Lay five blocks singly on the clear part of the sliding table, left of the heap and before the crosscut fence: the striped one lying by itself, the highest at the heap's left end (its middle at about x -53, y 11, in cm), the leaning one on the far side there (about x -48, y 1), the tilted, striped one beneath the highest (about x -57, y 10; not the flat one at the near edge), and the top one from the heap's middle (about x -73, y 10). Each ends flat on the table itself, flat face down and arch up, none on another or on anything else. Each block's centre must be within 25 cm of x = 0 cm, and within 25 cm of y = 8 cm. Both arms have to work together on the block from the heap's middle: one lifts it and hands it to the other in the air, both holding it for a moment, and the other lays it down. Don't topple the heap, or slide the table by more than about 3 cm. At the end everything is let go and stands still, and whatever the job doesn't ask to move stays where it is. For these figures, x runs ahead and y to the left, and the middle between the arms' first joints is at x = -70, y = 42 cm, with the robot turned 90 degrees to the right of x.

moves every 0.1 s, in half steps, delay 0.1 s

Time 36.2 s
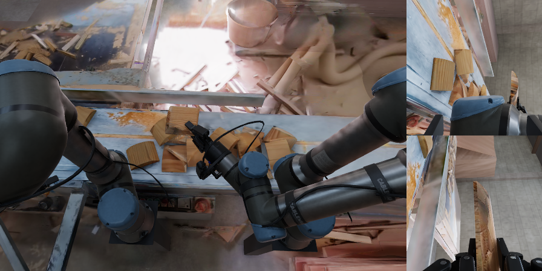C561 R488676358432497573503400499026 L387682324578528557525404513088

L594488641510540487500
L612486634508540485500
L627486624506542485500
L642486610505542482500
L652488593502542484500
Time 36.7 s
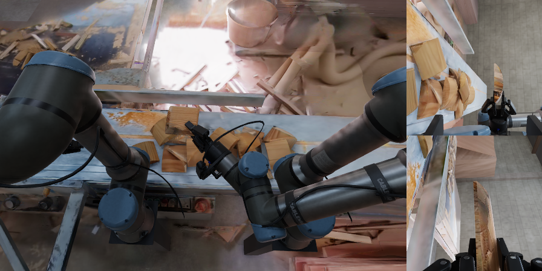C561 R488676358432497573503400499026 L412679354594515530516401500088

L657488576500538484500
L655490557500536486500
L648490540498534486500
L636492524498530488500
L619492514495526491500
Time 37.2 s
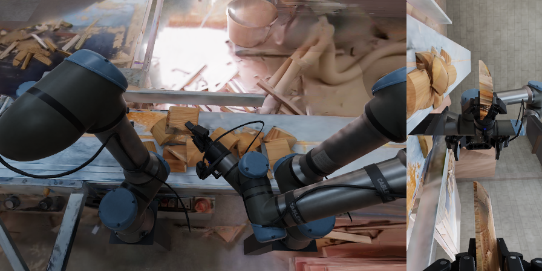C561 R488676358432497573503400499026 L447676367600504502504400498088

L598494504497520493500
L573496501497516495500
L545498498499510496500
L520500499
L504500499
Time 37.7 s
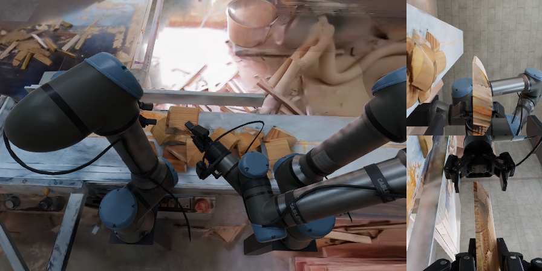C561 R488676358432497573503400499026 L462676367599500490500400499088

hold
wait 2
L533500497499500504500
L595502490498502512500
L620504483500504516500
L579502487501504510500
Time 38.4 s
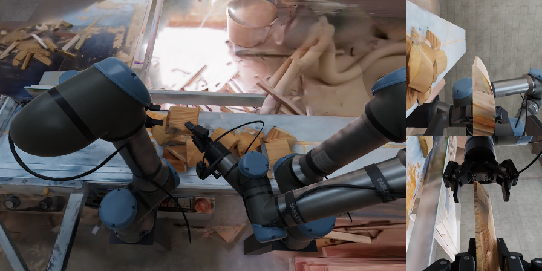C561 R488676358432497573503400499026 L475676366599506489506400500088

L523500495
hold
hold
hold
L500500500500500500460
L502500500500500500460
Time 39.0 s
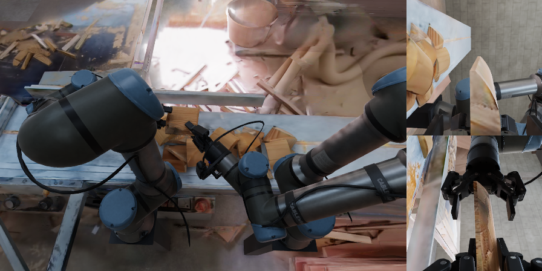C561 R488676358432497573503400499026 L478676365599507488507400500087

L502500500500500500460
L502500498500500500460
L500500498500500500460
L500500498500500500460
L500500500500500500470
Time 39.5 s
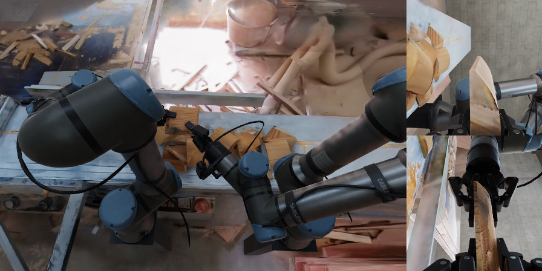C561 R488676358432497573503400499026 L478676365599507488507400500029

L500500500500500500471
L500500500500500500471
R505494493500500500537 L492494501500500500471
R512486486500500500537 L482486501
R519482481500500500537 L473480506
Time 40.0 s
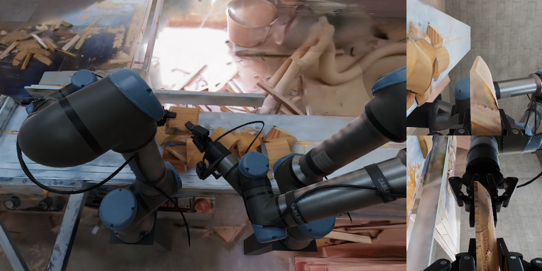C561 R489675357432497573503400499035 L477675365599507488507400500028

R519482481500500500527 L473478504
R512490488500500500515 L483486504
R505496495 L492494501
hold
hold
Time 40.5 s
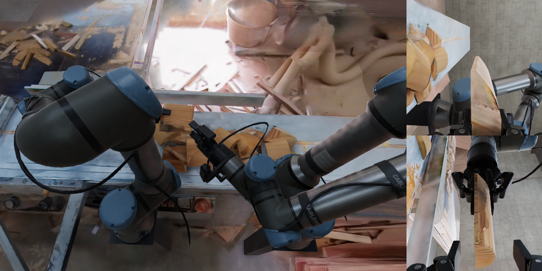C561 R491673354432497573503400499062 L473672366599507488507400500028

hold
L487498506499494504490
L452492521500482512490
L401486538501464522490
L354478545501446533490
L321470538496432538490
L303464521494426542490
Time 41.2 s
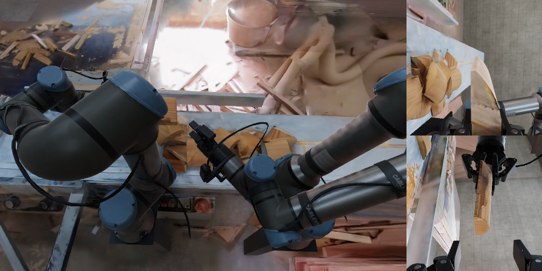C561 R491673354432497573503400499062 L450669373595525518524403505028

L303460503490424539490
L322462486489430535490
L360466477488442527490
L410478481491462517490
L461490490497482508490
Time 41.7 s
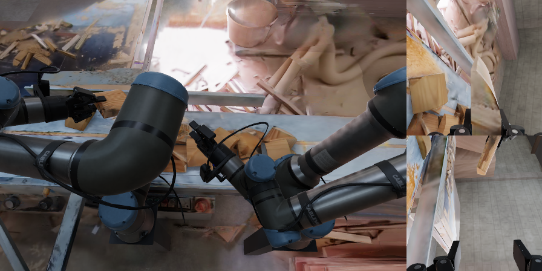C561 R491673354432497573503400499062 L414661371567549556540413529028

L490498497
hold
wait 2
L496502501
L479508505498498502490
L454518511493494503490
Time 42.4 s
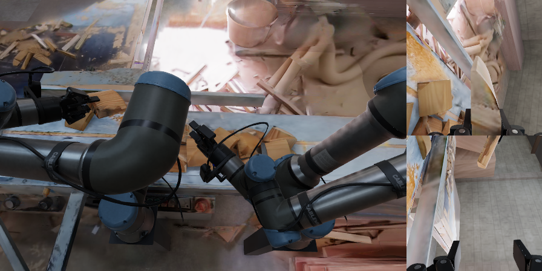C561 R491673354432497573503400499062 L411661370565550558540413530028

L427528517491490505490
L403538524489486504490
L384548529489484504490
L370556533489482504490
L359562536489480504490
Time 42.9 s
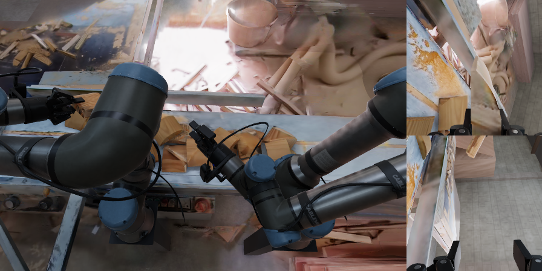C561 R491673354432497573503400499062 L389670376556557560539418541028

L351570539489476506490
L346576542487474506490
L346582544489474506490
L346584546491474505490
L352588547493472503490
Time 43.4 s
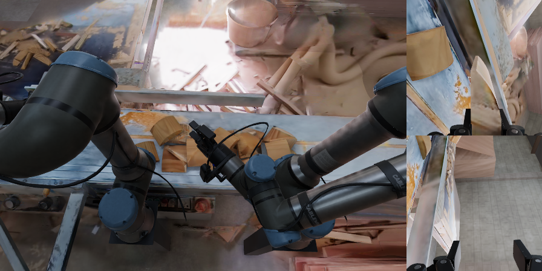C561 R491673354432497573503400499062 L355688385541565564533424555028

L360588546495472503490
L372586544495474503490
L385582540497476504490
L397578537498478502490
L412572534500480500490
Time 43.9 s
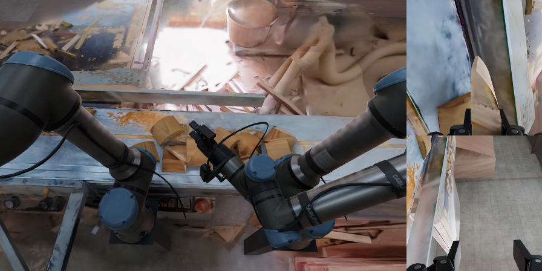C561 R491673354432497573503400499062 L326707394525568569523426564028

L427562530502482500490
L444552524502486500490
L461538518502490500490
L476524513
L491510507
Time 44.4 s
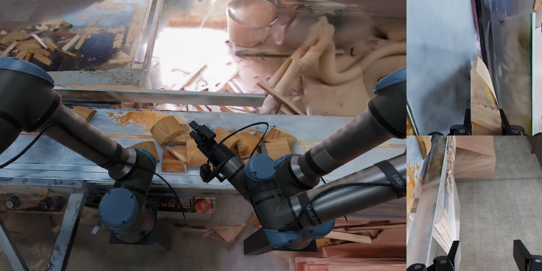C561 R491673354432497573503400499062 L314718398518567572516426565028

L497502504
hold
hold
hold
L497510495500498502532
L496520487500498502532
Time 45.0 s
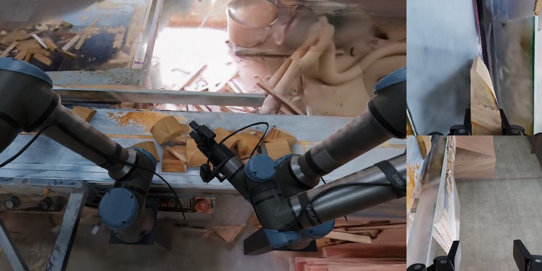C561 R491673354432497573503400499062 L313718399518567572516426565028

L495528479500500500532
L495528477500500498523
L495528477500500498511
L495528479
L497530477
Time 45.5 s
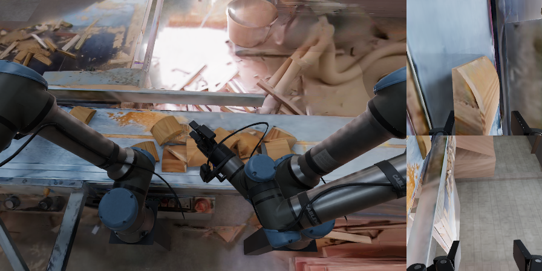C561 R491673354432497573503400499062 L312724394517567572516426565060

L497528479
L496520475
L494514473
L495508477
L497496481
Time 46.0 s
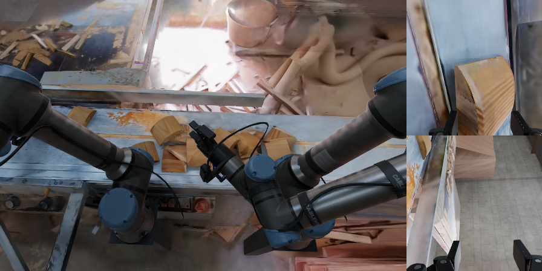C561 R491673354432497573503400499062 L311728389517567573516425565060

L498486484
L496474483
L496468487
L496466489
L496466489
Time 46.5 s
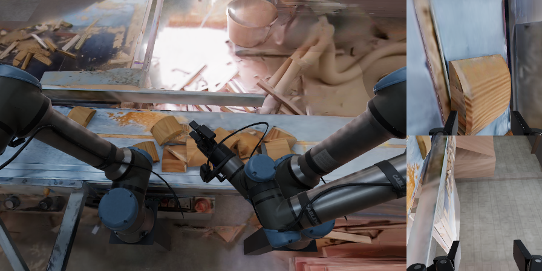C561 R491673354432497573503400499062 L310723387518567572516425565060

L496468489
L498468490
L497480493
L499490496
hold
